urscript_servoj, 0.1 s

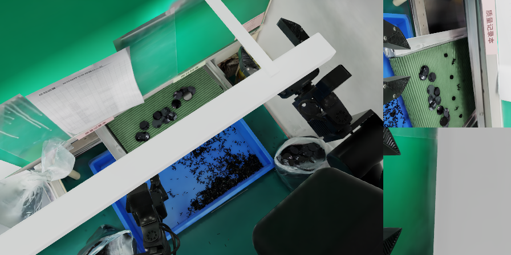R joints 24 -6 -3 -161 -5 32 0, 438 -223 609, 99 6 14, 5 -100 5, 103. L joints 26 20 -7 -147 19 56 11, 383 151 298, 79 -20 -58, -26 -97 -1, 43. Camera 172 120 1214, 25 -17 -95, -56 -83 0
servoj([0.4157, -0.0994, -0.0543, -2.8019, -0.0803, 0.5613, 0.0079]) # right
rq_move(0) # right
servoj([0.4609, 0.3434, -0.1204, -2.5673, 0.3326, 0.9770, 0.1873]) # left
rq_move(148) # left

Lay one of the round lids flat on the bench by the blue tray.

servoj([0.3169, 0.2810, -0.2778, -2.4429, 0.2819, 0.9719, 0.2497]) # left
rq_move(150) # left
